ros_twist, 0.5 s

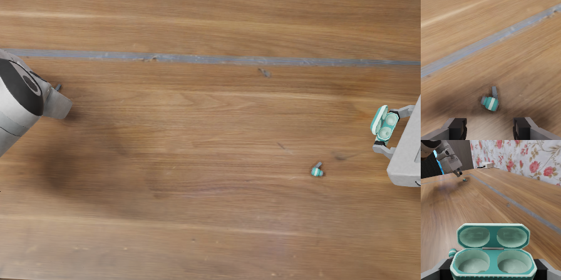R 534 -315 106, 35 74 -57, 87 -49 -10, 61. L 644 339 51, 29 -18 -94, -52 -85 0, 42. Camera 154 1 1008, 37 0 -93, 0 -100 0

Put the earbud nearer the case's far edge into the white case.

right_twist: {linear: {x: -0.001, y: -0.007, z: -0.001}, angular: {x: 0.06, y: -0.17, z: 0.07}}
right_gripper: {position: 0.055}
left_twist: {linear: {x: 0.001, y: 0.000, z: 0.002}, angular: {x: 0.00, y: -0.01, z: 0.00}}
left_gripper: {position: 0.042}
